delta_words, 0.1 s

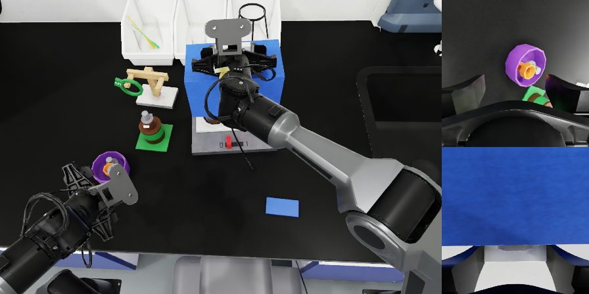R 5 456 490, -2 38 93, -100 0 -2, 76. L -292 599 226, -20 80 57, -39 -60 70, 78. Camera 697, -4 87 48, 100 4 0

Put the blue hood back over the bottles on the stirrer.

R left 11 down 15 near 1 tipaway 1 ccw 3 tipleft 1 close 41 L right 0 tipaway 0 open 1
